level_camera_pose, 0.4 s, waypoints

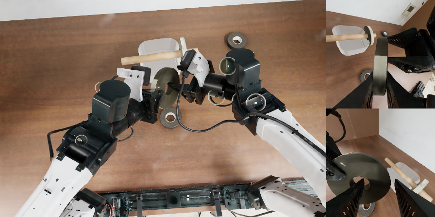R 30 561 277, -83 38 40, 44 0 90, 56. L -21 553 225, 57 54 62, 82 -46 -34, 17. Camera 791, -1 95 31, 100 1 0
R508640319417538540544500590056 L495638306557554562582454466017

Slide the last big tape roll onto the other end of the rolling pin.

R507640319417539539543501590061 L495637306558552562581453464000
